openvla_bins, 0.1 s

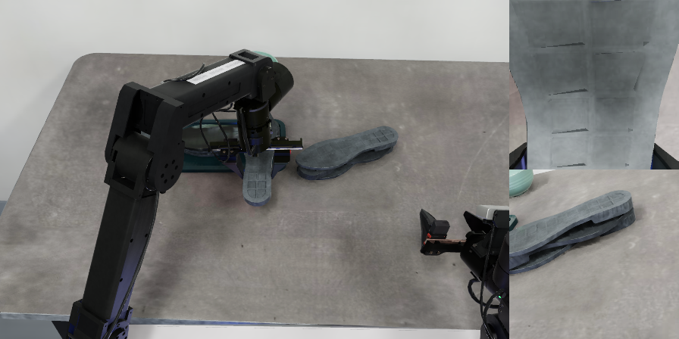R 330 82 889, -25 -50 83, 94 7 32, 88. L 6 9 1005, 6 67 74, 100 0 -7, 53. Camera 822, 0 -68 -73

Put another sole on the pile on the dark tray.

128 128 128 128 128 128 255 127 123 131 128 120 115 37
